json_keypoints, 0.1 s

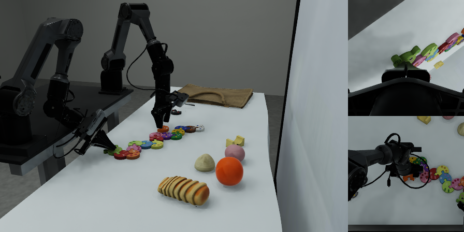R 186 -120 23, 76 22 -61, 21 80 56, 0. L 290 118 34, -1 0 -100, 8 100 0, 62. Camera 627 -930 459, -25 91 -34, 96 27 0
{"right": {"points": [94.8, -146.6, 96.8, 183.5, -127.7, 17.6, 187.8, -111.7, 28.7]}, "left": {"points": [290.6, 117.2, 153.8, 292.9, 158.3, 34.0, 286.6, 77.0, 33.7]}}

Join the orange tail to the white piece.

{"right": {"points": [94.1, -146.6, 96.1, 180.5, -129.5, 14.1, 185.2, -113.2, 24.8]}, "left": {"points": [291.5, 114.7, 153.3, 294.3, 155.7, 33.4, 287.1, 74.0, 33.3]}}
